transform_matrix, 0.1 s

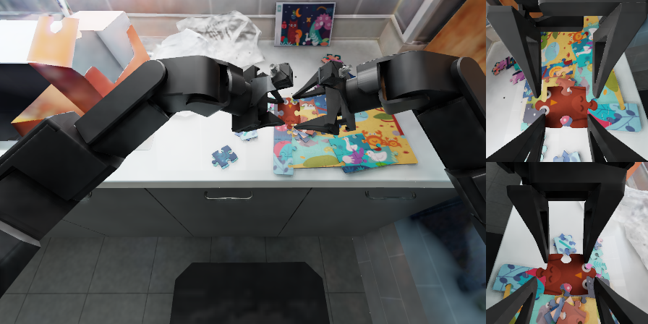R 514 -88 113, 22 77 -60, 94 0 34, 60. L 516 -47 108, 21 -79 -58, -94 0 -34, 42. Base. Camera 219 25 430, 50 0 -87, -1 -100 0
right matrix: -0.260 0.941 0.218 0.514 0.637 -0.003 0.771 -0.088 0.726 0.340 -0.598 0.113; gripper: 0.060
left matrix: -0.273 -0.939 0.208 0.516 -0.614 0.003 -0.789 -0.047 0.741 -0.343 -0.578 0.108; gripper: 0.042
base: 0.000 0.000 0.000

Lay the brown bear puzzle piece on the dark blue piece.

right matrix: -0.270 0.940 0.210 0.512 0.632 0.009 0.775 -0.087 0.726 0.342 -0.596 0.113; gripper: 0.062
left matrix: -0.274 -0.939 0.209 0.516 -0.615 0.004 -0.789 -0.046 0.740 -0.344 -0.578 0.108; gripper: 0.037
